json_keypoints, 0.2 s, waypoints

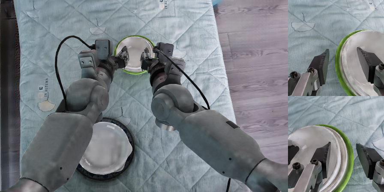R 718 -60 56, 76 3 -65, -17 -95 -25, 41. L 737 40 56, 70 -29 -65, -17 -96 24, 41. Camera 153 34 1208, 35 -4 -94, -12 -99 0
{"right": {"points": [627.0, -63.8, 133.6, 723.4, -30.6, 63.4, 713.1, -89.0, 48.3]}, "left": {"points": [652.3, 75.0, 134.1, 731.6, 11.2, 63.5, 741.8, 69.7, 48.7]}}

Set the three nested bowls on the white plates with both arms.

{"right": {"points": [628.2, -63.7, 131.4, 721.2, -50.2, 56.0, 717.8, -69.4, 51.1]}, "left": {"points": [653.3, 75.4, 132.1, 736.1, 31.3, 56.5, 739.4, 50.4, 51.7]}}
